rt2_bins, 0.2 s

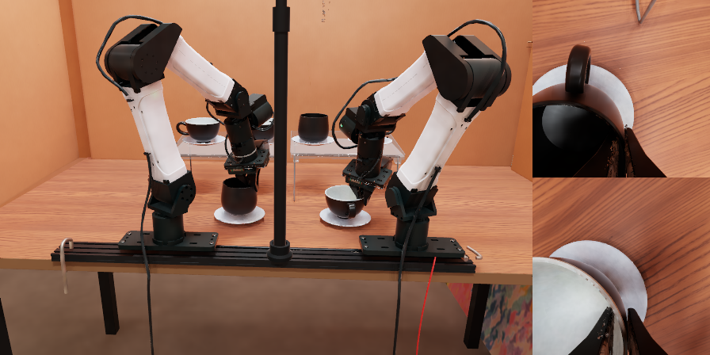R 200 -188 66, 33 -3 -94, -49 -86 -15, 8. L 216 86 89, 27 -21 -94, -24 -96 14, 7. Camera -806 8 443, 95 5 -31, 5 -100 0

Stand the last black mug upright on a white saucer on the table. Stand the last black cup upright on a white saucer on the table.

0 128 128 127 128 128 128 255 128 128 128 128 128 128 255
